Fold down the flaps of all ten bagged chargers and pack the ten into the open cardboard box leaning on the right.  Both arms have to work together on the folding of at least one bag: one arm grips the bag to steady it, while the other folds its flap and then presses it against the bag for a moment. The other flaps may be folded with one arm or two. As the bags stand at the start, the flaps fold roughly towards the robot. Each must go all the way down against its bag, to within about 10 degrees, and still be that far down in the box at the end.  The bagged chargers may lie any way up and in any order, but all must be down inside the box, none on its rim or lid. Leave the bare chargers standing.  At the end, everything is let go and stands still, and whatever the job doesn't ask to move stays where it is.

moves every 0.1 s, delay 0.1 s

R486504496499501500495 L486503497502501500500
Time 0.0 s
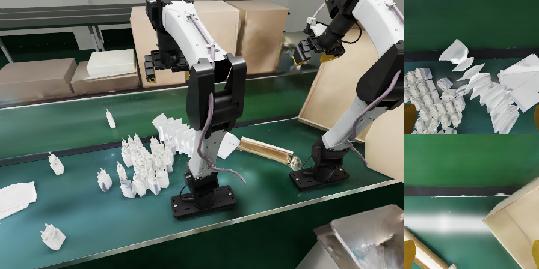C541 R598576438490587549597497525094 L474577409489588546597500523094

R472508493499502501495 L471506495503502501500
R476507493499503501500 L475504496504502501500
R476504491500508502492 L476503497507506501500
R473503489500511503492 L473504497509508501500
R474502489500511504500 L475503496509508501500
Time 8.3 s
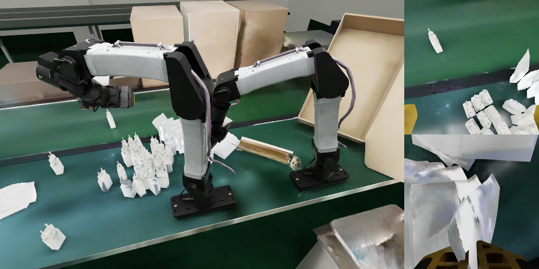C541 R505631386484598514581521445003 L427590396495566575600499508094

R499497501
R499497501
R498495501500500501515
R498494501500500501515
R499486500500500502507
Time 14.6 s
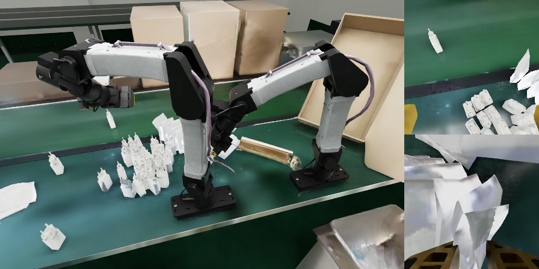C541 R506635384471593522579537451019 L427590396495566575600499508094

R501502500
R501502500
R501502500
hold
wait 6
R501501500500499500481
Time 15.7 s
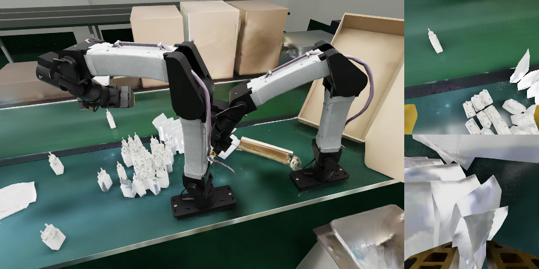C541 R506636384471593522579536450019 L427590396495566575600499508094

R501501500500499500481
R501501500500500499486
R502501500500500499487
R502501500500500499487
R508487500
R515472500
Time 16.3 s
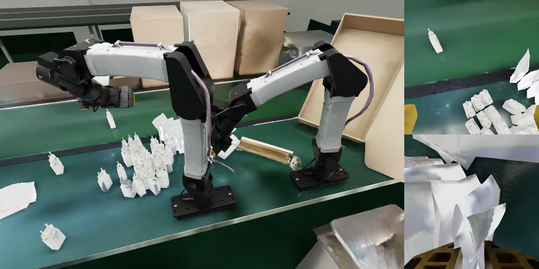C541 R506636384471593522579536450014 L427590396495566575600499508094

R526454507
R528436515501501506490
R530429525503504510490
R534433530504506510490
R532449530505509508490
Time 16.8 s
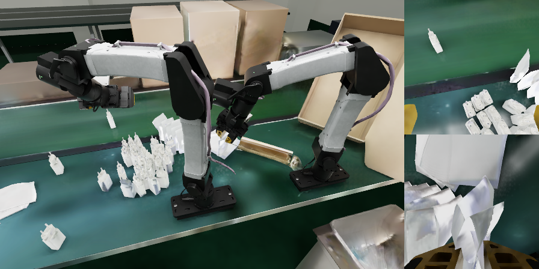C541 R522622390478595522578531446013 L427590396495566575600499508094

R528461528506511507490
R526468527507512506490
R531473528507514505490
R535476529507516504490
R537480528507517503490
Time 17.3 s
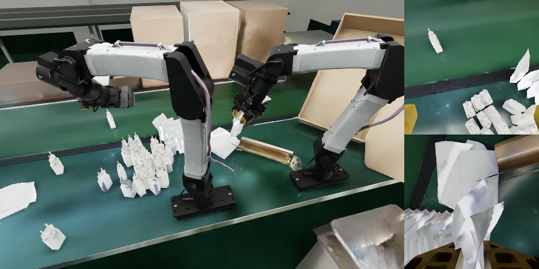C541 R534611401478593529567536435013 L427590396495566575600499508094

R540485527507517502490
R541487526507517501490
R542488525507517501490
R543488523508517501490
R545490521508517501490
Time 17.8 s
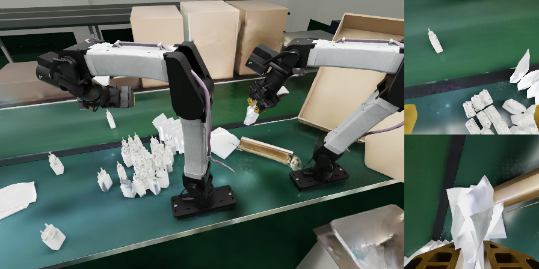C541 R549607411484591538551541424013 L427590396495566575600499508094

R545490519507517501490
R546491517507517500490
R546493515507516500490
R547494514507516500490
R547495512507516499490
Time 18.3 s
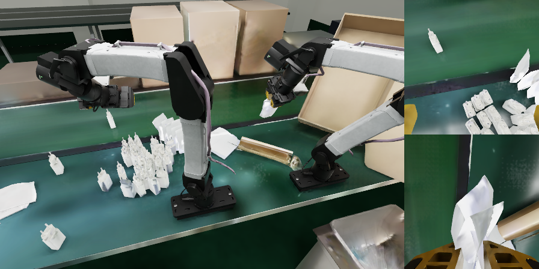C541 R566606419493588546530546417013 L427590396495566575600499508094

R547496510507515499490
R546497509507514499490
R546497508507514499490
R545497506507513498490
R544499504506513498490
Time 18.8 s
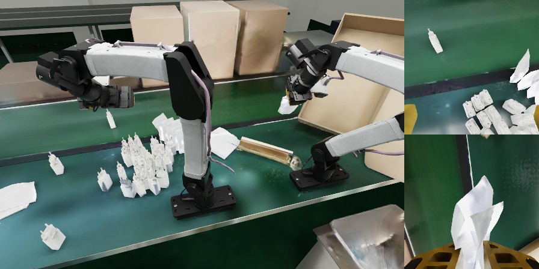C541 R585606423504586551509551414013 L427590396495566575600499508094

R543500502506512499490
R543501500505512499490
R540502499505511500490
R539503498505510500490
R538504497504510500490
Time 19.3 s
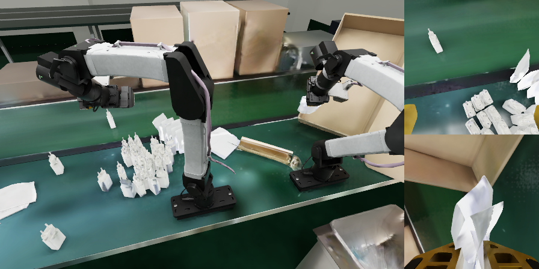C541 R605608425518582554488556418013 L427590396495566575600499508094

R535504497504508499490
R534505497504508499490
R535506496504509500490
R526505496504506500490
R525506497504506500490
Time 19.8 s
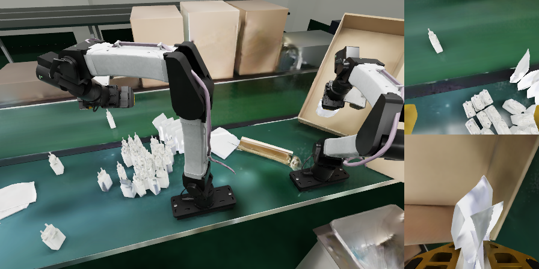C541 R622612423529580552471559425013 L427590396495566575600499508094

R527507497504507500490
R530509497504508500490
R528512497503507500490
R524513497502505500490
R521514497502503500490
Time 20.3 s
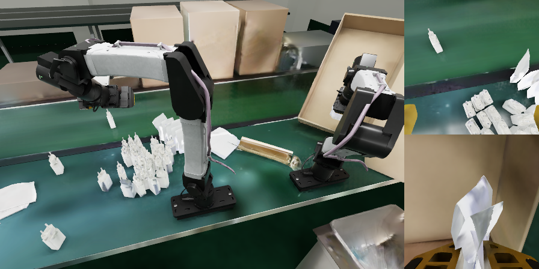C541 R636615422537577551459563434013 L427590396495566575600499508094

R518514498502501500490
R515513499502500500490
R512513500
R510514500501498500490
R507514501
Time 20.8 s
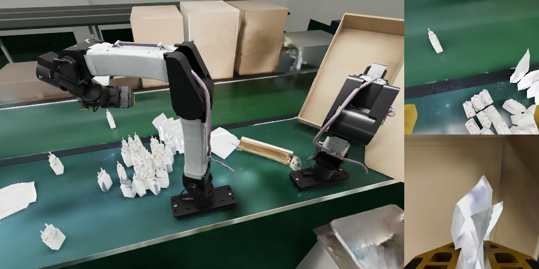C541 R645622421540577549454563438013 L427590396495566575600499508094

R506514501
R504513501
R502511501
R501509502
R500505502
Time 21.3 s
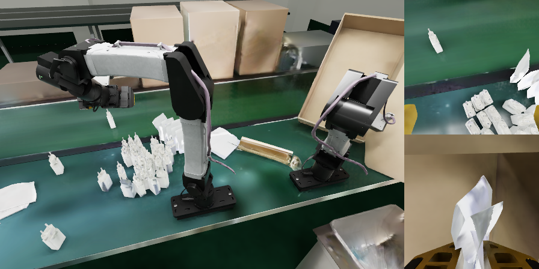C541 R648629420540577549454563438013 L427590396495566575600499508094

R499504502
R499504502
R500506502
R500507502
R499504501
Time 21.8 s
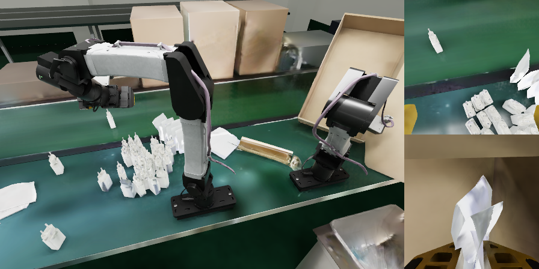C541 R649632421539577549454563438013 L427590396495566575600499508094

hold
R499498502
R500498502
R499498502
R499499501
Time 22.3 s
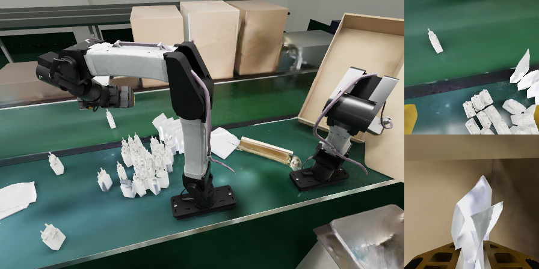C541 R649633421539578550454563437013 L427590396495566575600499508094

hold
R500497501
R500497501
R501497500
R501498500
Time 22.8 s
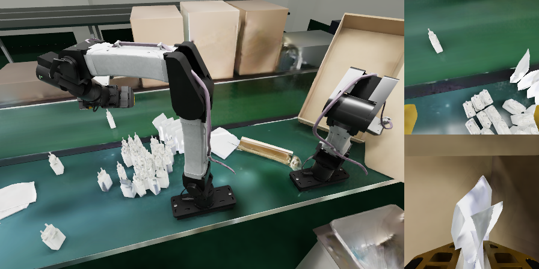C541 R648633421539577550455563437013 L427590396495566575600499508094

hold
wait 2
R500499500500501500514
R500499500500501500510
R492486495500501500507
R484474490
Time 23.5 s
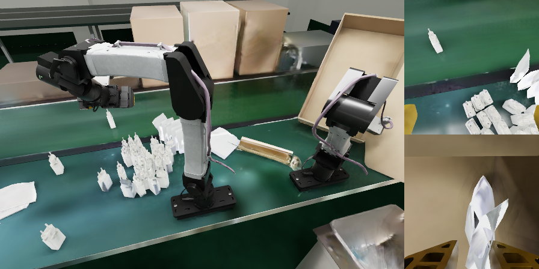C541 R648633421539577551456564437023 L427590396495566575600499508094

R472459494501499498500
R465447503503496494500
R465454507503494492500
R471464506502494492500
R474474506500493492500
